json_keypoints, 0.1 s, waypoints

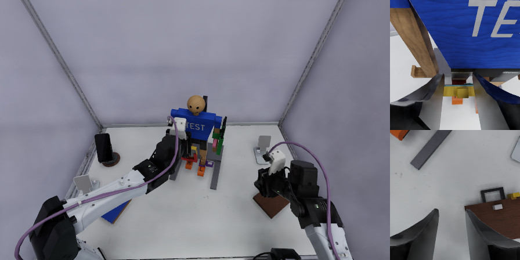R 249 -269 212, 76 31 -57, 37 -93 -1, 36. L 405 17 276, 95 -25 -19, -24 -97 4, 35. Camera -79 -18 836, 69 -1 -72, -2 -100 0
{"right": {"points": [157.8, -306.0, 280.2, 239.1, -243.0, 212.4, 259.8, -294.7, 212.1]}, "left": {"points": [290.8, 47.0, 299.4, 398.1, -9.2, 277.6, 411.5, 44.1, 275.3]}}

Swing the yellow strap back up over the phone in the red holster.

{"right": {"points": [157.8, -305.6, 280.6, 238.7, -242.7, 212.1, 259.6, -294.9, 211.8]}, "left": {"points": [279.8, 45.4, 284.9, 385.3, -11.0, 255.8, 399.3, 42.2, 255.8]}}
